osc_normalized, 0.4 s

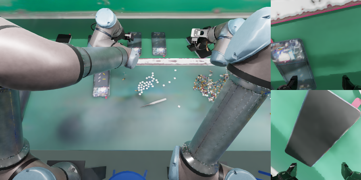R 727 -326 42, 50 28 -82, -76 59 -26, 88. L 728 84 59, 46 -13 -88, 22 98 -3, 87. Camera 73 0 780, 42 1 -91, 1 -100 -1

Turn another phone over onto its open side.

[-0.004, -0.076, -0.007, 0.070, 0.000, -0.199, -1.00, 0.000, 0.000, 0.000, 0.000, 0.000, 0.000, -1.00]
